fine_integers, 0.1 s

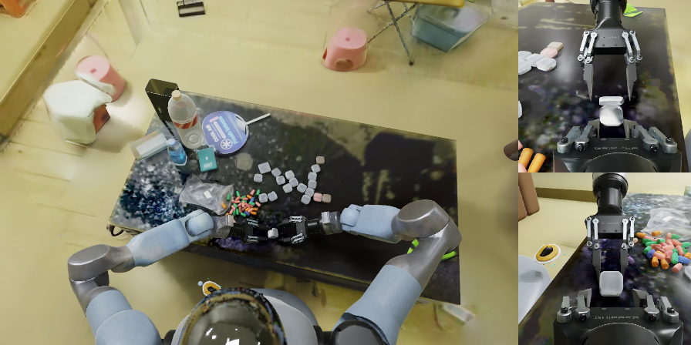R 364 -114 24, 0 86 -51, 100 0 0, 58. L 363 -71 10, -1 -82 -57, -100 1 0, 35. Camera 71 -37 1253, 41 -1 -91, -3 -100 -1
36392,-11359,2387,-15876,-15890,-9076,5771,36297,-7071,967,16362,-16489,8531,3496

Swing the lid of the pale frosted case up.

36183,-11203,2528,-16347,-16332,-8589,5760,36278,-7075,967,16358,-16489,8528,3294
